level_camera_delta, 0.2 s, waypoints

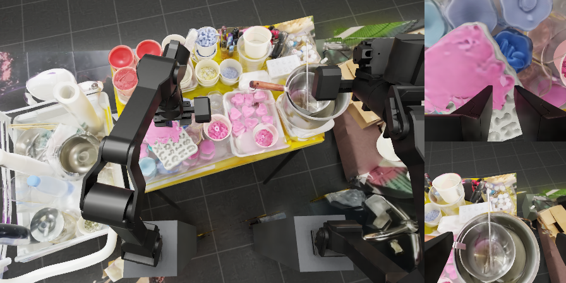R 280 529 321, -3 65 76, 100 0 4, 86. L -101 712 273, 0 100 -4, 100 1 8, 18. Camera 820, -1 95 30, 100 1 0

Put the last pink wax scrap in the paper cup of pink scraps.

R500500500500500500500 L502501501501501500501
